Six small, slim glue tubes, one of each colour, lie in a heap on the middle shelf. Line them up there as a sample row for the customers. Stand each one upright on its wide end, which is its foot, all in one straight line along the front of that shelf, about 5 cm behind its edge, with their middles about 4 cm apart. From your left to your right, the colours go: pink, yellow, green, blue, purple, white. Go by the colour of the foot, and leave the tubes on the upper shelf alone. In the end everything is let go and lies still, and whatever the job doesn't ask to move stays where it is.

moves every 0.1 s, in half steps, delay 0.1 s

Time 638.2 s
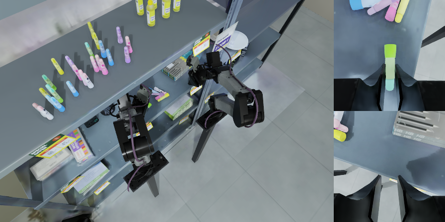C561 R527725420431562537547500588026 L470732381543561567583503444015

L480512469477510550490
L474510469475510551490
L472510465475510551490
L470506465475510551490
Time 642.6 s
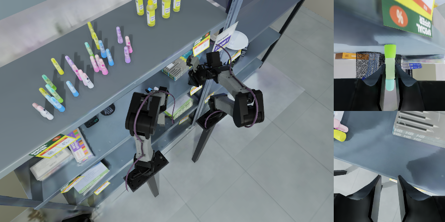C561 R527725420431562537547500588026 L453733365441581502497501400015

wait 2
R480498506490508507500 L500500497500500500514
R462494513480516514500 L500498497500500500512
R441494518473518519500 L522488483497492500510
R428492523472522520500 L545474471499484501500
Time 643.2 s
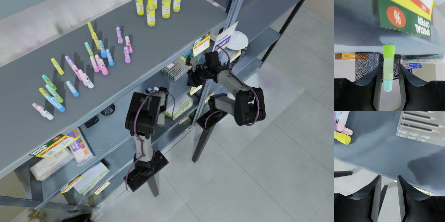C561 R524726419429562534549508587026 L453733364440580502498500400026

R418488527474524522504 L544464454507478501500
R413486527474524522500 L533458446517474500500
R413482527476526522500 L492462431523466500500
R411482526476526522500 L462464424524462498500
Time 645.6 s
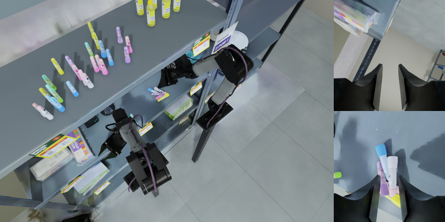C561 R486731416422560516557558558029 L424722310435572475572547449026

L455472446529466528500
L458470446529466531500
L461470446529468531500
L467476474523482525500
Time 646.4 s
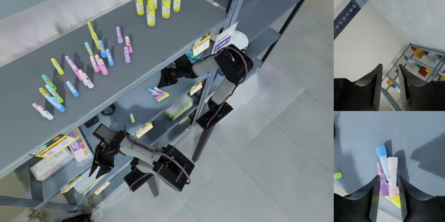C561 R486731416422560516557558558029 L419718288436565459575564485026

L474480492517494522500
L473482496516496521500
L476482496516496521500
L474480498516496521500
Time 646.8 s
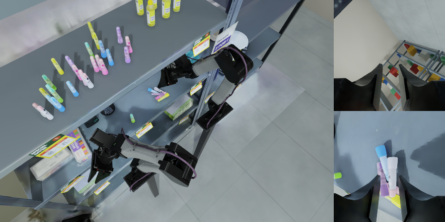C561 R486731416422560516557558558029 L419718284438564456574567493026

L474478498516496521500
L474478498515498522500
L474478498513498521500
L473480505513500521500
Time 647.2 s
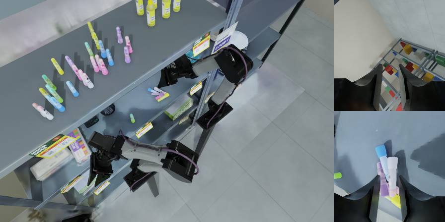C561 R486731416422560516557558558029 L419717281439564454573568498026

L473480510512502520500
L473480513510504518500
L475482512510504518500
L475482512510504518500
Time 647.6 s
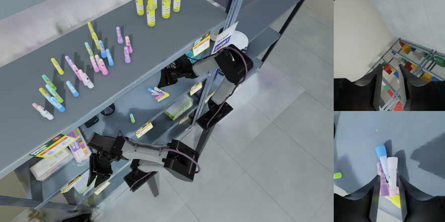C561 R486731416422560516557558558029 L419717280439564453572569499026

L475482512510504518500
L478482512510504515500
L482486507507504513500
L487490504504502507500
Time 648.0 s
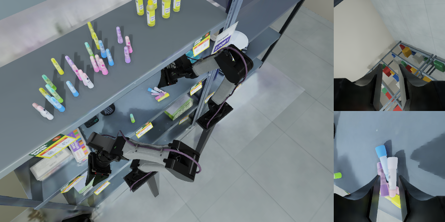C561 R486731416422560516557558558029 L417716281435562456569573501026

L492494503
L497496503
hold
hold
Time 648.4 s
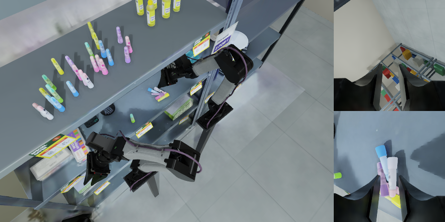C561 R486731416422560516557558558029 L416715281433561458567574501026

hold
R498514493
R497526486500496497500
R497532486
R497530492
R500522497
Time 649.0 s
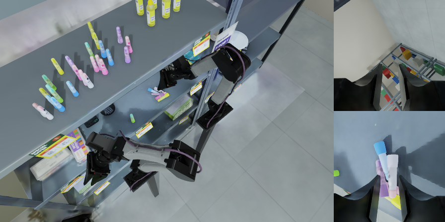C561 R485734414423563513557558558029 L416715281433561458567574501026

R501520499504504504500
R503512500504504504494
R504510501503504503494
R506506503504504501500
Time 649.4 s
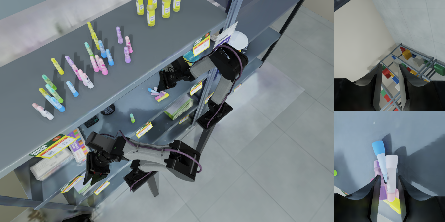C561 R484736413422562513556558559026 L416715281433561458566575501026

R507508501
R507508501
R507508501
R504506501503504500476
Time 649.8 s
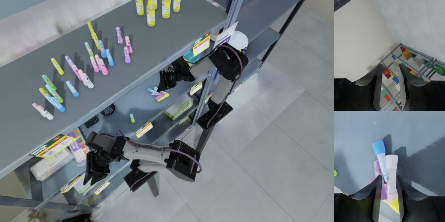C561 R485736413422561513556558559024 L416715281433561458567575501026

R501502504501504501476
R500500503501504501487
R500500503500502500487
R501500501500502500486
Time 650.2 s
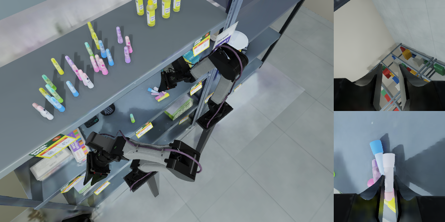C561 R485737413422561515556558559014 L416715281433561458567574501026

R501496501
R501492501
R501484504
R503474508
R504464510
R503452511
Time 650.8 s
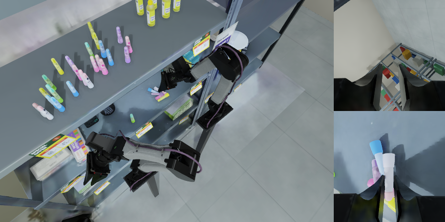C561 R485736413422561515557558559014 L416715281433561458567574502026

R502458513
R502470510
R504484501
R503486500
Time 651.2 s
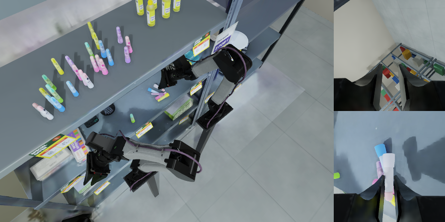C561 R485733414422561516557558558014 L416715281433561458567574502026

R501484501
R500482503
R499482501
R497486500
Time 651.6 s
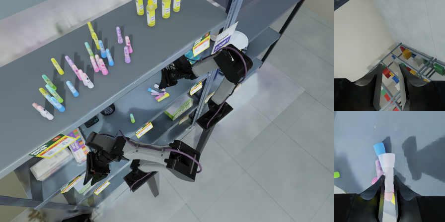C561 R486732415423562516558557558014 L416715281433561457567574502026

R500494497
hold
hold
hold
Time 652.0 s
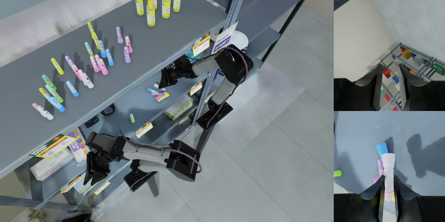C561 R486731414423562514557558559014 L416715281433561457567574502026

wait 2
R501498499513492493490
R504494496525484485490
R498490487535476481490
R494488480539472479490
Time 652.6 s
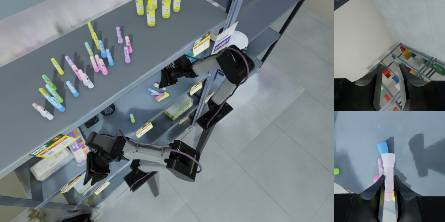C561 R486729414423562514555553565014 L416715281433561457567574502026

R495496473541470475490
R499504472541472475490
R504510470541472472490
R505514472539472471490
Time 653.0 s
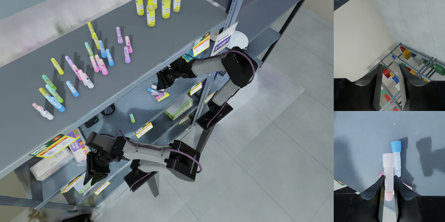C561 R483726408425565512544535583014 L416715281433561457567574502026

R505514477540470470490
R507512481540470470490
R511516486539470468490
R512518487538470467490
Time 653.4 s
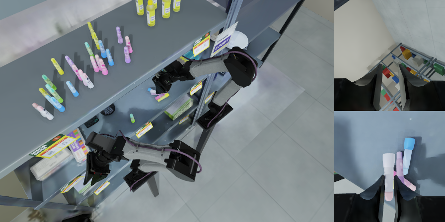C561 R482726402430571510529516594014 L416715281433561457567574502026

R514522488538470464490
R514526488536470463490
R517532488536470460490
R521532490536470460490
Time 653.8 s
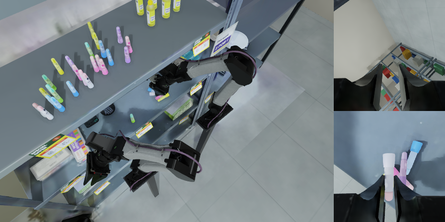C561 R481726398437577510512497599014 L416715281433561457567574502026

R521530490536470460490
R521526493536470460490
R520526494537470461490
R523524494539470460490
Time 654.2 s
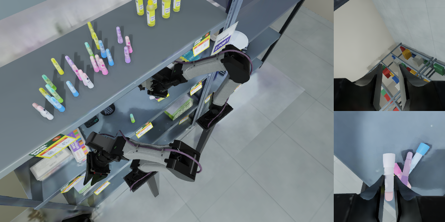C561 R481727394446583511492482598014 L416715281433561457567574502026

R524524495539468460490
R524522495539468460490
R524520498539468460490
R524518498539468457490
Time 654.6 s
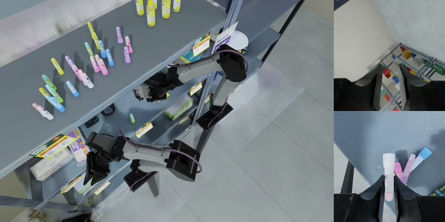C561 R481728391455588515471470591014 L416715281433561457567574502026

R523516500539468457490
R524514501539466457490
R526514502540466455490
R524512504540466455490
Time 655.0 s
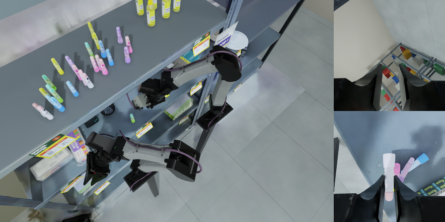C561 R480727388464591520451464579014 L416715281433561457567574502026

R523510505542466454490
R523510508542466454490
R521508510540464453490
R520506511542464451490
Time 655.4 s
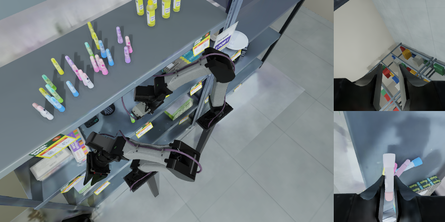C561 R479727385473593526432463563014 L416715281433561457567574502026

R517504514540464450490
R517504514540464450490
R517502517542464448490
R517502517543462447490
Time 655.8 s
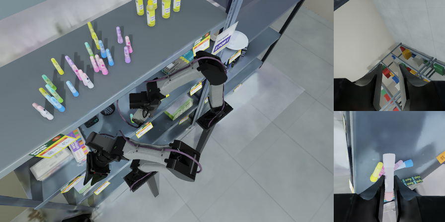C561 R477727384483592534416468545014 L416715281433561457567574502026

R514500517543462447490
R514498517543462447490
R512500517543464447490
R509500517542464448490
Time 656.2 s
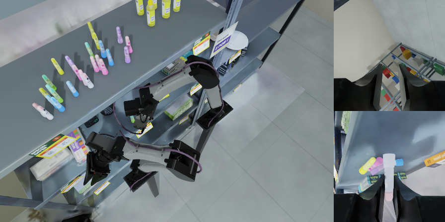C561 R474726383491590543406478525014 L416715281433561457567574502026

R509512514537470453490
R512520514533476460490
R513524512529480467490
R516520512526484473490
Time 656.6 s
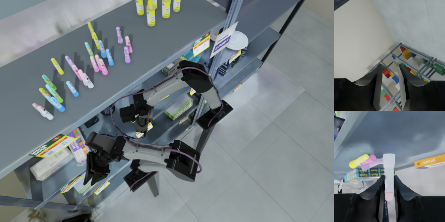C561 R471728383496587550401489511014 L416715281433561457567574502026

R519518512524488476490
R520520514522492480490
R520524514521494481490
R521526515521494481490
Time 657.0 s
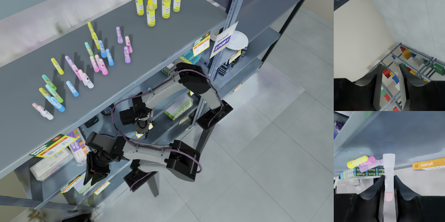C561 R471730383498585552401493508014 L416715281433561457567574502026

R523526514519494483490
R521524512519494483490
R521522512518494484490
R521522512518494484490
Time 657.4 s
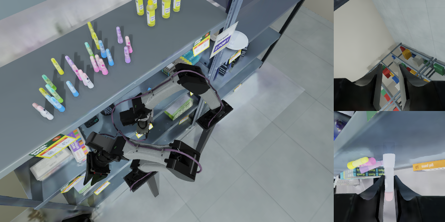C561 R472731383499585552400494507014 L416715281433561457567574502026

R520520514518496484490
R521520512518496484490
R521520512518496484490
R520514511515496487490
R517506511513498490490
R513498510508500494490
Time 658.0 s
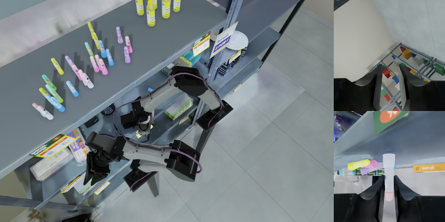C561 R473733384502582557400498505014 L416715281433561457567574502026

R510498507504500496490
R510498504
R509498503
R506498500
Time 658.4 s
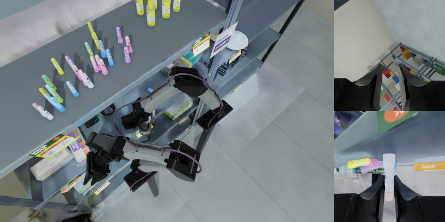C561 R474733385502581559400499505014 L416715281433561457567574502026

R504498501
hold
hold
hold
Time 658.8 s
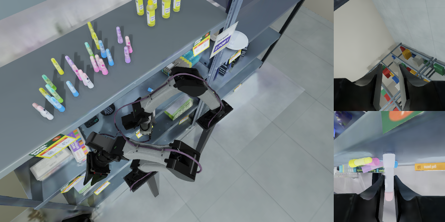C561 R474733385503580559400501505014 L416715281433561457567574502026

R500500497500500500514 L517504480498490493500
R499500499500500500511 L535508461498480484500
R509490476500506500509 L553504442498470482500
R516480452499512501500 L562500432498464479500
R510468438492516514500 L568498432500462477500
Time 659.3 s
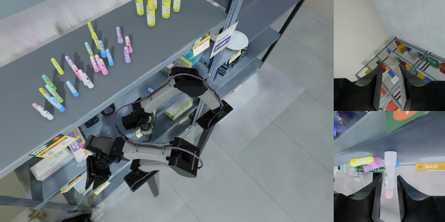C561 R475732384504580560400502505025 L420714275440563451569572508026

R500464434484522529500 L571496435500460477500
R508466460478528537506 L574494441501460479500
R510458479474534544506 L575494445501460479500
R510454496471536550500 L578492448502460480500
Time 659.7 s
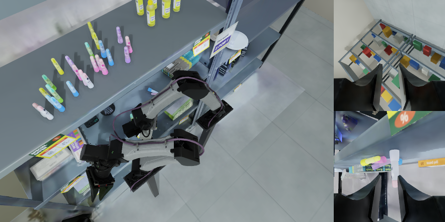C561 R477729376501582558401493512028 L429712265457567439570567524026

R507462501470536551500 L577492449502462480500
R500478508468538553500 L573492456502464480500
R493488510467538552500 L567494465502468480500
R486494512467538554500 L546500481503482483500
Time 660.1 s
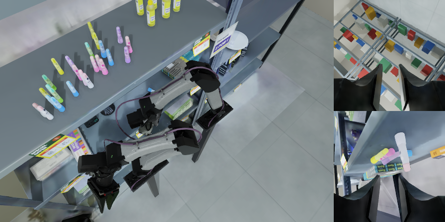C561 R482723378495586551407478529030 L440709256475569432566563540026

R482494510467538554500 L531504491503490486500
R476496510468538556500 L518506498501498487500
R472498509467538557500 L514504500501498490500
R468502510467538557500 L513504501501500490500
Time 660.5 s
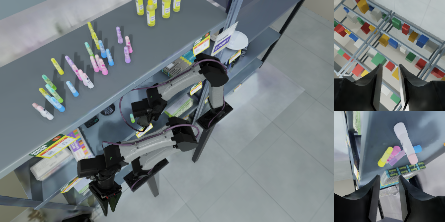C561 R485723383489589544419466547030 L443709254481570431566561544026

R463502509467538557500 L511504500501500490500
R459502508466536559500 L511502500500500492500
R456500508466536559500 L507502498
R455498509466536559500 L504500499
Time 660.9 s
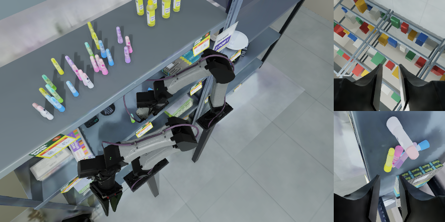C561 R487726388482591538435460565030 L444709254483571431567559545026

R452494509466536559500
R449492512466536559500
R448488514466536559500
R444484515467534560500
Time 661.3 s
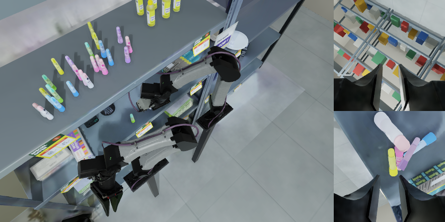C561 R489729392475591532456460580030 L445709254484571431568558544026

R444480515467534560500
R442476517467534560500
R440474519469534561500
R441472521470532560500
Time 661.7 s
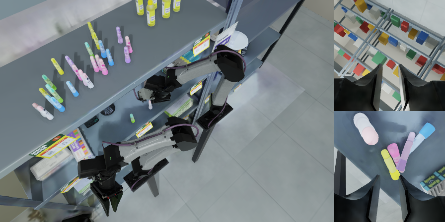C561 R489730397467590527479465591030 L445709254484571431568558544026

R442470522470532560500
R444468521474528556500
R445466519480524553500
R445466517484518548500
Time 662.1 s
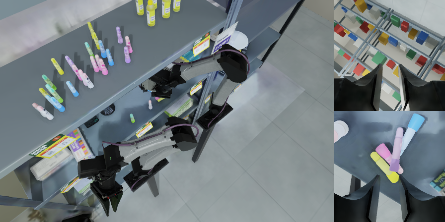C561 R490731401460588525501474596030 L445709254484571431568558544026

R446464512488512544500
R446464512489510543500
R449464512489510543500
R452466515489512543500
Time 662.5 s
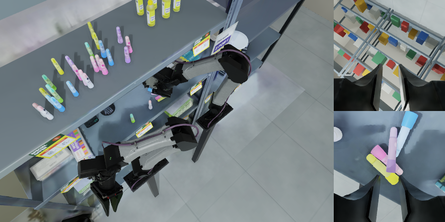C561 R490732403457587523511480597030 L445709254484571431568558544026

R452466515491510541500
R448462511495506537500
R445460508498502537500
R444458507501500534500
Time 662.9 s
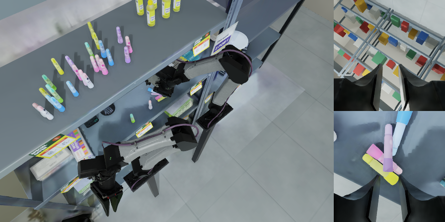C561 R491734404455586522518484597030 L445709254484571431568558544026

R445458508501500534500
R446458507502498532500
R448458508501498531500
R452462509502498530500
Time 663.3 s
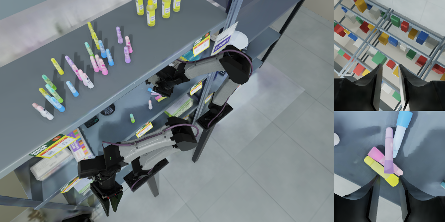C561 R490733404452585522519486597030 L445709254484571431568558544026

R461472509503500523500
R469480506503500517500
R479488505503500511500
R486492503502500507500
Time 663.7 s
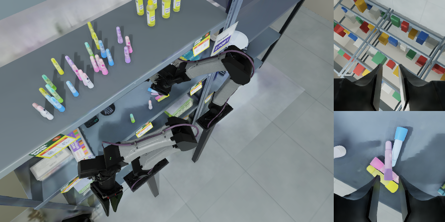C561 R486729405444580522520487597030 L445709254484571431568558544026

R493496502
hold
hold
hold
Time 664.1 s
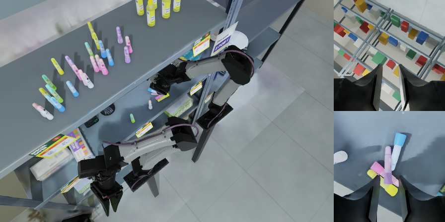C561 R484728405442578522520487597030 L445709254484571431568558544026

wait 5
R504508501493502502500
R507516501486504503500
R507520501486502503500
R503520500492500503500
R497518497494498503500
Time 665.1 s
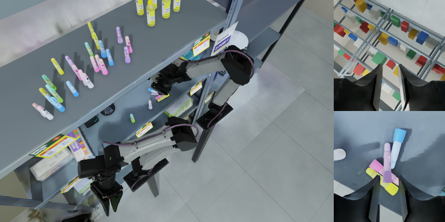C561 R486730405442579520522492597030 L445709254484571431568558544026

R497518500
R497518503
R499520501
R499522501
